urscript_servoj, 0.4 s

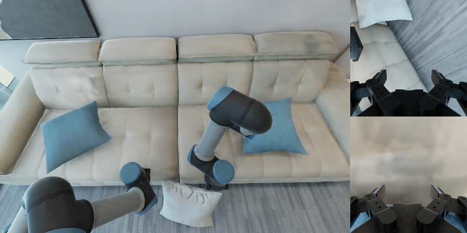R joints -217 -73 137 -168 -107 -123, 394 -470 454, 0 -37 -93, 99 -9 4, 85. L joints -58 -63 104 -92 -99 -104, -306 550 477, 47 -42 -78, -60 49 -63, 85. Camera -186 -12 1516, 53 2 -85, -1 -100 -3
servoj([-3.7894, -1.2731, 2.3965, -2.9294, -1.8740, -2.1501]) # right
rq_move(1) # right
servoj([-1.0040, -1.0993, 1.8071, -1.6098, -1.7342, -1.8147]) # left
rq_move(0) # left

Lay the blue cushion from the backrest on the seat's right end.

servoj([-4.0485, -1.1503, 2.2427, -2.9915, -1.8228, -2.4160]) # right
servoj([-0.8697, -0.9936, 1.8146, -1.5711, -1.6732, -1.9045]) # left
